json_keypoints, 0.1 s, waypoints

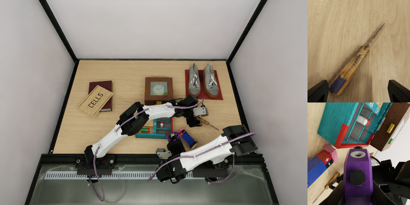R 80 -113 144, 84 1 -55, 49 43 76, 24. L 237 -283 38, -8 -73 -68, -99 0 12, 71. Camera -179 -1 961, 50 -1 -86, 0 -100 1
{"right": {"points": [-20.3, -115.1, 209.3, 69.6, -122.9, 127.2, 91.0, -104.0, 160.6]}, "left": {"points": [245.9, -194.7, 119.6, 191.8, -282.8, 43.7, 281.7, -282.4, 33.2]}}

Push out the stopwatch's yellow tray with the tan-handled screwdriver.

{"right": {"points": [-20.8, -114.8, 209.8, 75.1, -116.9, 137.0, 84.8, -108.3, 152.3]}, "left": {"points": [246.7, -194.4, 120.5, 193.5, -282.8, 44.4, 282.7, -282.0, 34.1]}}
